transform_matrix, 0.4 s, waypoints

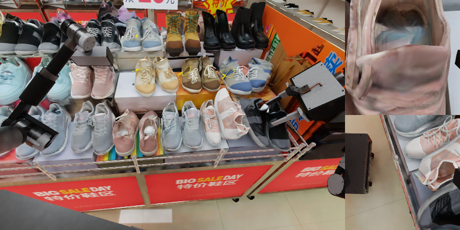R 568 -223 276, -2 57 -82, 100 3 0, 82. L 758 503 195, 52 18 -83, 30 -95 -2, 82. Base. Head 13 47. Camera 139 16 638, 67 13 -73, 23 -97 3
right matrix: -0.026 1.000 -0.015 0.568 0.823 0.030 0.567 -0.223 0.567 0.002 -0.824 0.276; gripper: 0.082
left matrix: 0.797 0.299 0.524 0.758 0.238 -0.954 0.182 0.503 0.555 -0.021 -0.832 0.195; gripper: 0.082
base: 0.000 0.000 0.000
head: 0.221 0.813

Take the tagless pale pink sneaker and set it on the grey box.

right matrix: -0.026 1.000 -0.015 0.568 0.823 0.030 0.567 -0.223 0.567 0.002 -0.824 0.277
left matrix: 0.799 0.307 0.517 0.756 0.244 -0.952 0.187 0.504 0.549 -0.024 -0.835 0.195
head: 0.219 0.814
